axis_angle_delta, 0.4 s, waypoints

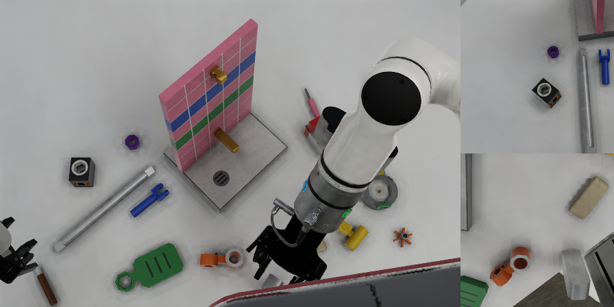R 192 -20 110, -36 35 -87, -70 -71 0, 34. L 291 300 143, 43 -19 -88, -76 -61 -24, 33. Camera 100 55 831, 35 -6 -93, -16 -99 0

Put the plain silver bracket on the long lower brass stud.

right position: 0.7 -0.7 -4.9; rotation: 0.31 -0.23 0.92 1.1; gripper: 3.5
left position: 0.0 0.0 0.0; gripper: 3.3
